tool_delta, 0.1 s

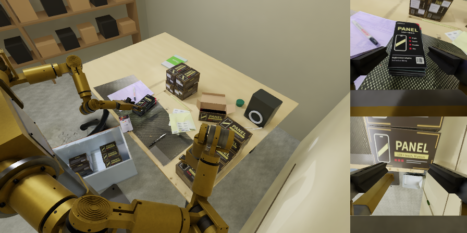R 83 850 348, -2 100 3, 70 3 -72, 91. L -248 937 901, 50 64 59, 82 -11 -57, 91. Camera 983, 0 76 65, 100 0 0

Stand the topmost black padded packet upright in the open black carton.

R500500500500500500500 L499501501501500500500
